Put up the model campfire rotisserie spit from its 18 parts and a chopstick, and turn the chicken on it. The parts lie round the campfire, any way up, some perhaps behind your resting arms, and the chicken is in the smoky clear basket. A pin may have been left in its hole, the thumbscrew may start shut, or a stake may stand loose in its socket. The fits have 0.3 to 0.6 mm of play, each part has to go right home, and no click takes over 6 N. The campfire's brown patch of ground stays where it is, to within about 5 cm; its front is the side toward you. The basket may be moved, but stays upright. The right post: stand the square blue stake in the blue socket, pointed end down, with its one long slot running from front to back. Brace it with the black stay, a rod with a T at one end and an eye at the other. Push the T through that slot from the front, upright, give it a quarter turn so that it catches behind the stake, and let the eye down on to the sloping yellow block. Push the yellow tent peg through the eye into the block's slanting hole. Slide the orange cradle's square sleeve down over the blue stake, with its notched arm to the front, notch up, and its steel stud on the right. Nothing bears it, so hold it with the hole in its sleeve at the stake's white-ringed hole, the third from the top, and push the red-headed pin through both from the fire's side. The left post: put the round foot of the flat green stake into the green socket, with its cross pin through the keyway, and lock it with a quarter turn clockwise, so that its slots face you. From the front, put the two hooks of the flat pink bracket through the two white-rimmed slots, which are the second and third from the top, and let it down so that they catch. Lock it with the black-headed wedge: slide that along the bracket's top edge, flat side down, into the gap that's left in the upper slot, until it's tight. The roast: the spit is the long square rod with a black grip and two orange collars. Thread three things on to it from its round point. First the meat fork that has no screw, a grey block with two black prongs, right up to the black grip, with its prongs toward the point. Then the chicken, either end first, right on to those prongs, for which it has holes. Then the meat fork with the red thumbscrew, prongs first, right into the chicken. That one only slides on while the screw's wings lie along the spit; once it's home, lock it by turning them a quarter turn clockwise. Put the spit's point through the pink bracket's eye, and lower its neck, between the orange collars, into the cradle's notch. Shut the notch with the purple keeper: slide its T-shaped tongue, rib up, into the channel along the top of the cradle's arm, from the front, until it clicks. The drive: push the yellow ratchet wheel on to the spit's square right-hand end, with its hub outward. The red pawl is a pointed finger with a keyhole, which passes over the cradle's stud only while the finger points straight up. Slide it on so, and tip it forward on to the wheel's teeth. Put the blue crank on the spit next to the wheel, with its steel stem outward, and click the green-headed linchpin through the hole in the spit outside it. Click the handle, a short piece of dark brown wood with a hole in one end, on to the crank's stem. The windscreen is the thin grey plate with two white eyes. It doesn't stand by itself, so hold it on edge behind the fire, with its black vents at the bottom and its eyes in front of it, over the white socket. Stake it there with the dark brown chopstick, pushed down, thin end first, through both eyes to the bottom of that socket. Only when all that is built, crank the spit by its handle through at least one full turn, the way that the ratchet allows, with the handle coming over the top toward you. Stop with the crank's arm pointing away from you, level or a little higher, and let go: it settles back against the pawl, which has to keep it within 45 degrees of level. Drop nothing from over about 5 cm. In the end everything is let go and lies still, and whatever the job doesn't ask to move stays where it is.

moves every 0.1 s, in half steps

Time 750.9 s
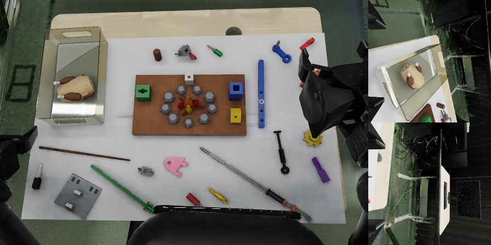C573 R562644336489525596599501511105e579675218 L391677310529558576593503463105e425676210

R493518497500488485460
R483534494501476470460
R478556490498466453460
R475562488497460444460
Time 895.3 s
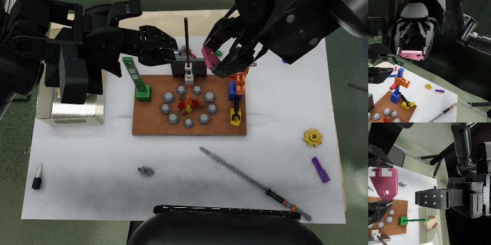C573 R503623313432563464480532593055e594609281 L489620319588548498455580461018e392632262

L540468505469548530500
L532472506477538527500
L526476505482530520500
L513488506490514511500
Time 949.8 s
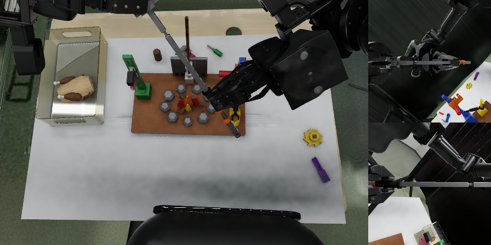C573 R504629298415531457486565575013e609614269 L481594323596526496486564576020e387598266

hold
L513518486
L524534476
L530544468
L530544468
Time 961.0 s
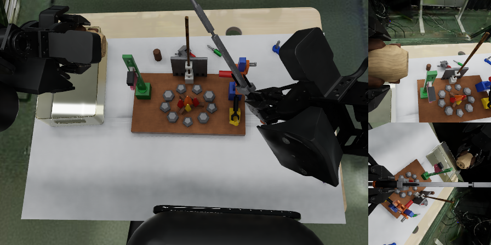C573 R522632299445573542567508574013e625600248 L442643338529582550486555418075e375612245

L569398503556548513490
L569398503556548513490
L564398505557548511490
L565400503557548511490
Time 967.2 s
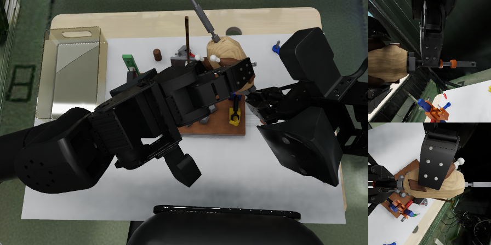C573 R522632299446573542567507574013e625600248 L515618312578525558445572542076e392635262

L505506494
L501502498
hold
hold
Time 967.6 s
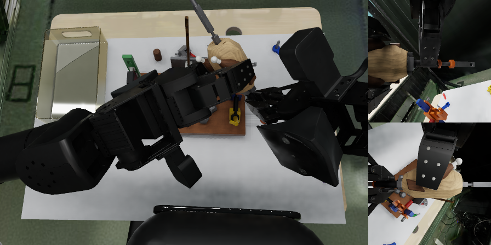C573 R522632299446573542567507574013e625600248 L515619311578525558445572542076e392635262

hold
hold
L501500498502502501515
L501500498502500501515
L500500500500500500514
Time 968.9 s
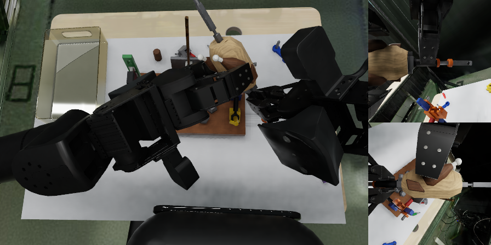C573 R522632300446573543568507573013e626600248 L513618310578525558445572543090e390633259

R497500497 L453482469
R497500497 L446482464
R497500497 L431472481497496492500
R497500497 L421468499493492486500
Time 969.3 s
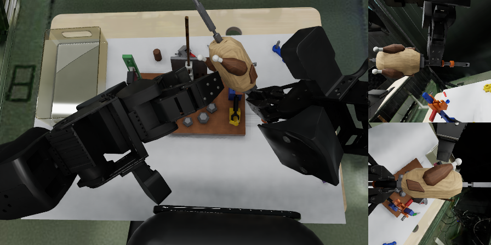C573 R522632300446573543567507573013e626600248 L501614306578522559448576540090e379623246

L404468531496490485500
L395470551496488485500
L390484575509494495500e472402417
L396496582522504504500
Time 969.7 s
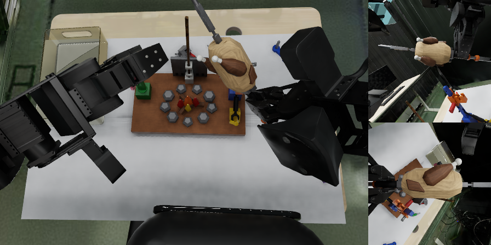C573 R522632299446573542567507574013e626600248 L481608315578514560454578542090e370606230

L408516585533518515500
L424526579542532524500
L440530572544540525500
L452530566543544522500e534598584
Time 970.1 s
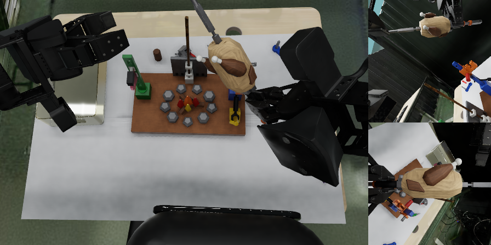C573 R522632299446573542567507574013e626600248 L469614328591512540460552575090e372611236

L467534557540548523500e548598597
L468534556538548522500
L482536549537552526500
L491544544533552529500
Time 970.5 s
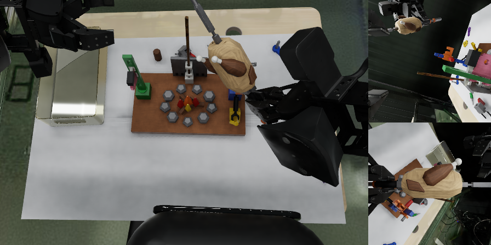C573 R522632299446573542567507574013e626600248 L464623337597523507488522597090e383623256

L498552543532552530500
L501558540533552533500
L507566541531550538500
L510570540530548540500
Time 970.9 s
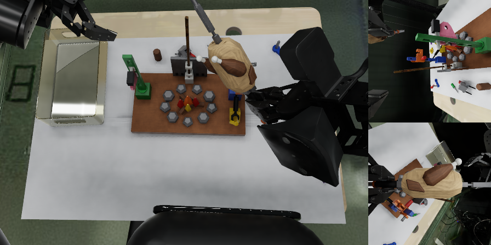C573 R522632299446573542567507574013e626600248 L466635345585548480523499597090e398620273

L517576539528546544500
L511594543532546555500e595380575
L516614547538546566500e619420571
L516624551542544572500e632456561
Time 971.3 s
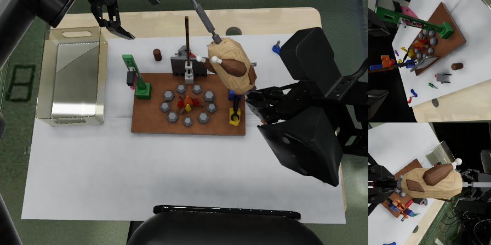C573 R522632299446573542567507574013e626600248 L472653352556578472554492583090e415606286

L528616544537530563500
L536616537532520555500
L551610524526516548500
L561606520525510540500
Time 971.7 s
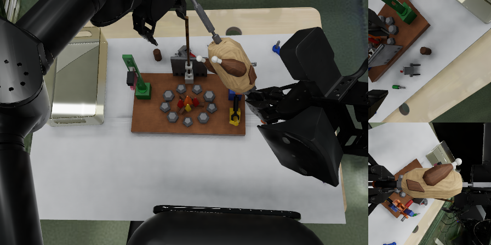C573 R522632299446573542567507574013e626600248 L481676360518598488568496574090e435605292

L548590511519506531500
L542572504512504521500
L518540504507500510500
L503514499
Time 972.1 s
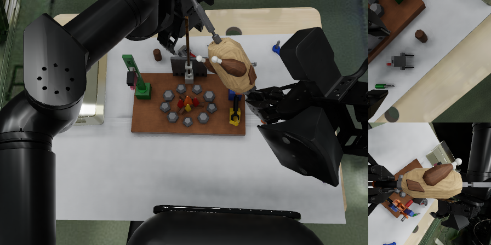C573 R522632299446573542567507574013e626600248 L489687361506600496570499572090e444609292

L495502502
hold
hold
hold
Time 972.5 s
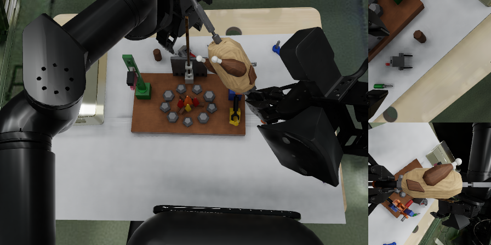C573 R522632299446573542567507574013e626600248 L488687362506600496569499572090e444609292

hold
L499506497499500502460
L496508498499500502460
L499516497500500500460
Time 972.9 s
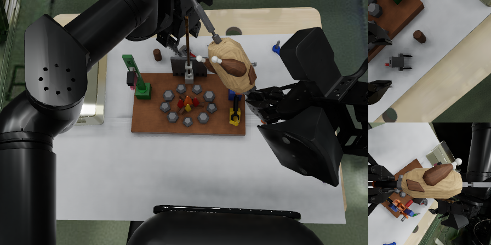C573 R522632299446573542567507574013e626600248 L488688361505600496569499572056e445609292

L499524497500500500478
L499532497500500500490
L501536498
L501528498
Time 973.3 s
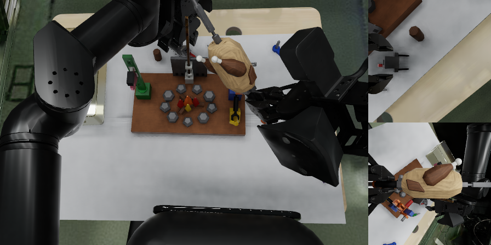C573 R522632299446573542567507574013e626600248 L488694361505600496570499572041e446612292

L501522498
L500510500
L500504500
hold
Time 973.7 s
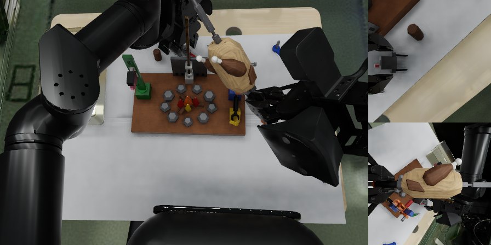C573 R522632299446573542567507574013e626600248 L488696361505600496569499572041e447614292

hold
hold
L501502498500500500460
L501502498500500500460
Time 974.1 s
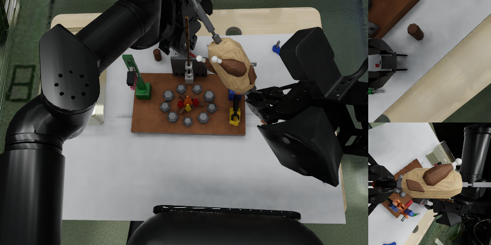C573 R522632299446573542567507574013e626600248 L488696361505600496569499572026e447614292

L500500500500500500471
L497500501500500500478
L497500501500500500478
L498500499500500500478
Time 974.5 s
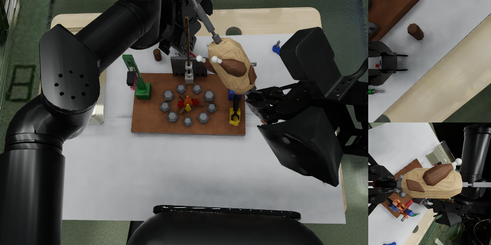C573 R522632299446573542567507574013e626600248 L488696361505600496570499572023e447614292

hold
hold
hold
hold
L497480501
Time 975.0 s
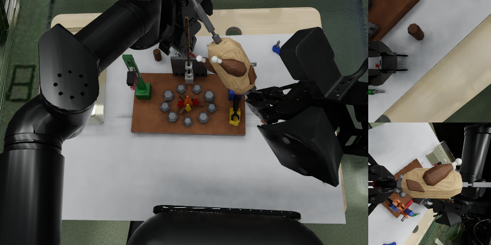C573 R522632299446573542567507574013e626600248 L488696361505600496570499572023e446613292

L496460500498498499490
L489430499495492496490
L483414494494486493490
L469394490488472488490
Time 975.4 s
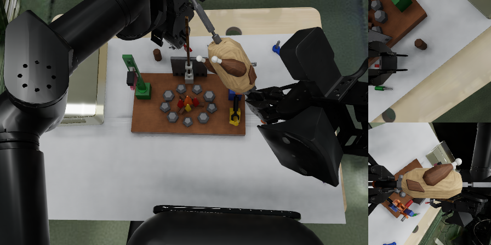C573 R522632299446573542567507574013e626600248 L484682359509599492562501578023e438605292

L463384485482462483490
L462378487477452478490
L467380485476448476490
L473386483474444475490
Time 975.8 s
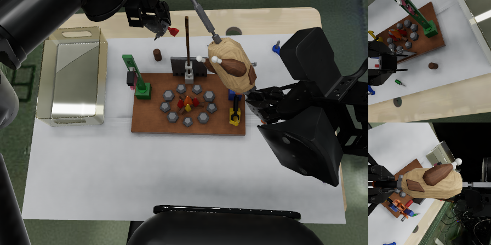C573 R522632299446573542567507574013e626600248 L476659356529594482531509595023e424594289

L475390482472442474490
L482396483472442474490e460448477
L483398483472442474490e463448474
L481402484473442477490
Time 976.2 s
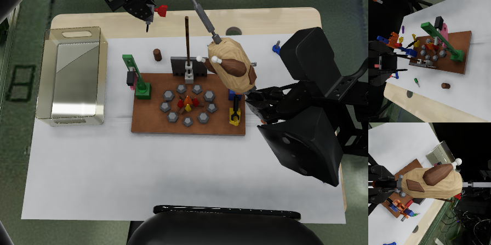C573 R522632299446573542567507574013e626600248 L473641353552583480496525597023e416586285

L483402485472442476490
L493396481472442474490
L495390482472440474490
L499382478472444474490
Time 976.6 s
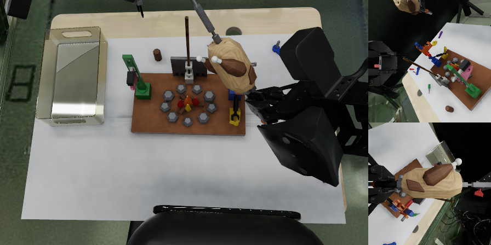C573 R522632299446573542567507574013e626600248 L470619348574567494459552575023e409580279

L505376476475444473490
L517368473478450477490
L524362467480458477490
L543366465486468483490e490442465
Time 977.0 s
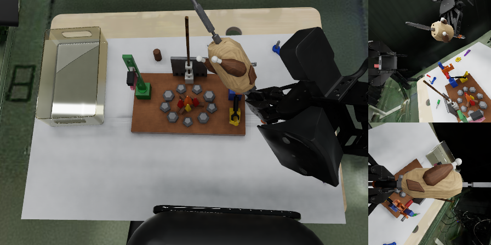C573 R522632299446573542567507574013e626600248 L474597343582557508449567554023e405575275

L552372460486472487490e491430454
L561404460490478493490e488438455
L562440461493484497490e485454460
L546486468496494500490
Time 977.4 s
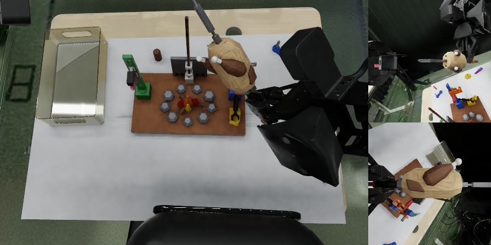C573 R522632299446573542567507574013e626600248 L486582337584553515447572544023e403567268

L526514477
L509512491
L504500495
hold
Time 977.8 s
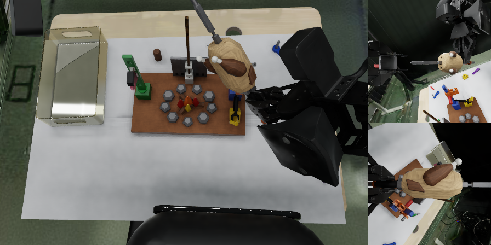C573 R522632299446573542567507574013e626600248 L488584335583554514446572544023e402566267

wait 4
L516518485
L530540468497500501490
L526538468
L513520482
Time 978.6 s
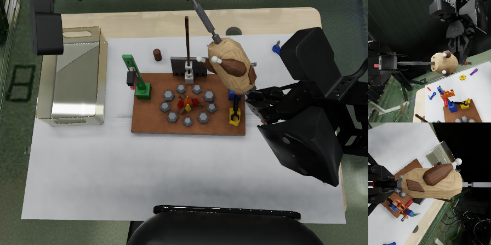C573 R522632299446573542567507574013e626600248 L492590331583554514446572543023e399567265

L503508493
L503508493
L505510494
L505510494
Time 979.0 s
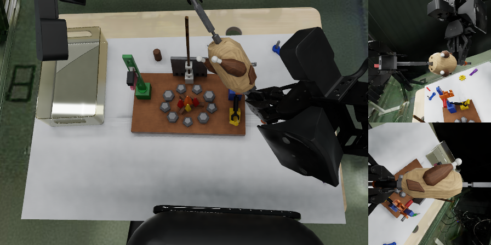C573 R522632299446573542567507574013e626600248 L493591330583554514446572543023e398568265

L505510494
L505510494
L507512490
L510516487
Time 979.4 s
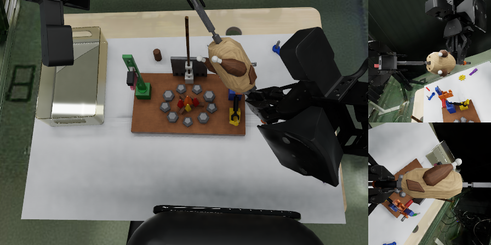C573 R522632299446573542567507574013e626600248 L494592329583554514446572543023e397568264

L511518485
L511518485
L510518487
L510518487
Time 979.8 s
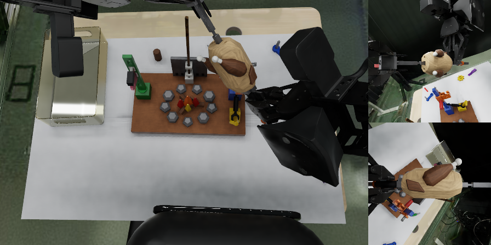C573 R522632299446573542567507574013e626600248 L496595326583554514446572543023e396569264

L508516488e490516502
L507514490e492514503
L505508494
L502504496
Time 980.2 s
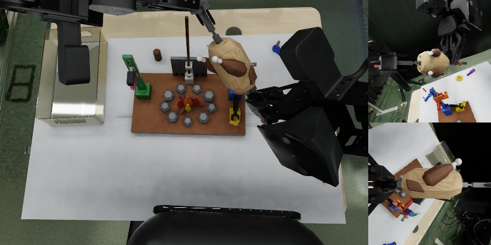C573 R522632299446573542567507574013e626600248 L497597325583554514446572543023e395571264

hold
hold
L505508494
L510516487
L515522483
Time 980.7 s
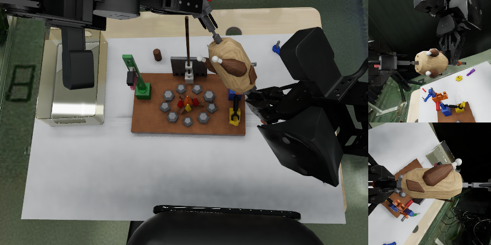C573 R522632299446573542567507574013e626600248 L499599324583554514446572543023e394572263

L516524481
L516524481
L516526481
L515524483
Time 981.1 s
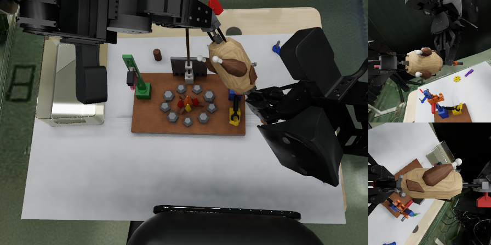C573 R522632299446573542567507574013e626600248 L502603320583554514446572543023e393573263

L515524483
L514522484
L512522484
L510516487
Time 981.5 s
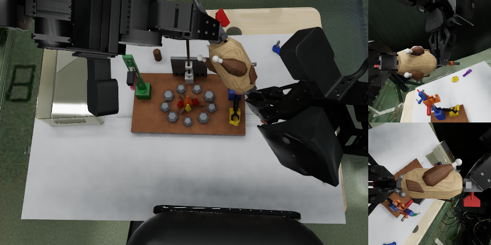C573 R522632299446573542567507574013e626600248 L504606318583554514446572543023e392574263

L507514490
L503508493e497512503
L503506495e497512503
L502502496
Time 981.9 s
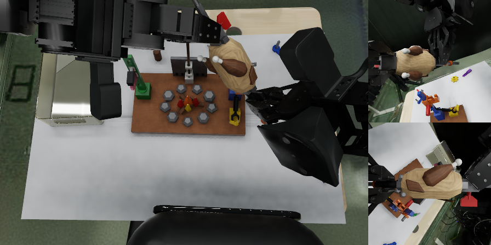C573 R522632299446573542567507574013e626600248 L505607317583554515446572543023e392575263

L498498499
hold
hold
hold
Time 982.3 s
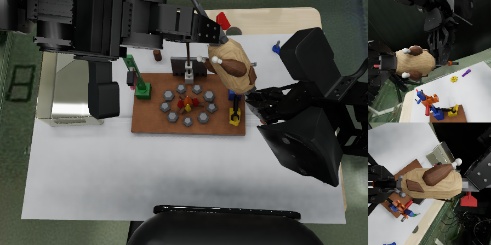C573 R522632299446573542567507574013e626600248 L504607317583554514446572543023e392575263

hold
L503500499500500500515
L503500499500500500515
L501500498500500500514
L501502498500500500505
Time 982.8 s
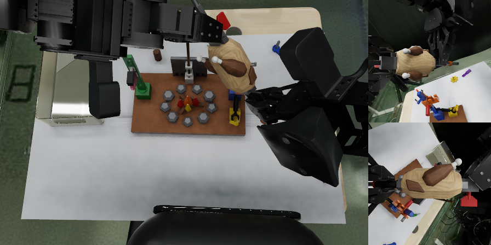C573 R522632299446573542567507574013e626600248 L505607317583554514446572543036e392575263

hold
hold
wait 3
R505520489495492506490 L483490499
R510540478488484512490 L468480498498498499500
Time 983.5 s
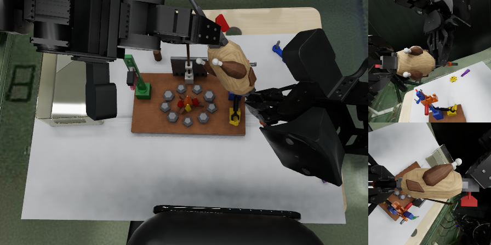C573 R522634298441571538563511577013e627601246 L503606317583554514446572543036e391575263

R516548474479476517490 L464474512492490498500
R513542477475470521490 L468478521487486500500
R513532486473468525490 L485500542470476504500
R510528487471464529490 L501518560454466505500
